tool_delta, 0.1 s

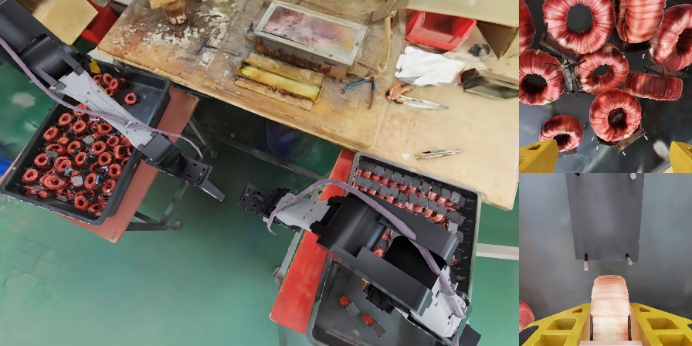R 306 647 -140, 1 100 -1, -60 0 -80, 22. L -595 640 524, 10 95 30, -27 -27 93, 71. Camera 654, -1 96 26, 100 1 0

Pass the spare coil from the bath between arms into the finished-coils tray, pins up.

R489499508500496500478 L494503508499497499501
